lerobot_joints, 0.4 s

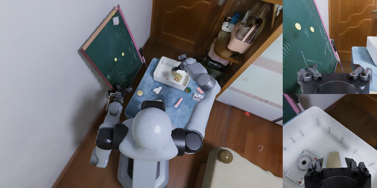R joints -147 -69 68 44 118 -28 -19, 761 -232 63, 46 21 -86, 42 -91 0, 60. L joints 76 -75 -28 -115 -13 25 0, 539 202 125, 95 -16 -28, -16 -99 0, 90. Camera -164 29 1289, 46 3 -89, 7 -100 1
{"right_j1.pos": -147.4, "right_j2.pos": -68.6, "right_j3.pos": 67.8, "right_j4.pos": 44.4, "right_j5.pos": 117.9, "right_j6.pos": -28.1, "right_j7.pos": -19.0, "right_grip.pos": 67, "left_j1.pos": 76.2, "left_j2.pos": -75.3, "left_j3.pos": -28.3, "left_j4.pos": -115.1, "left_j5.pos": -13.0, "left_j6.pos": 25.2, "left_j7.pos": -0.5, "left_grip.pos": 100}

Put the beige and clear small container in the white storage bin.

{"right_j1.pos": -129.8, "right_j2.pos": -61.3, "right_j3.pos": 65.4, "right_j4.pos": 65.4, "right_j5.pos": 121.7, "right_j6.pos": -31.4, "right_j7.pos": -12.1, "right_grip.pos": 100, "left_j1.pos": 76.2, "left_j2.pos": -75.3, "left_j3.pos": -28.3, "left_j4.pos": -115.1, "left_j5.pos": -13.0, "left_j6.pos": 25.2, "left_j7.pos": -0.5, "left_grip.pos": 100}
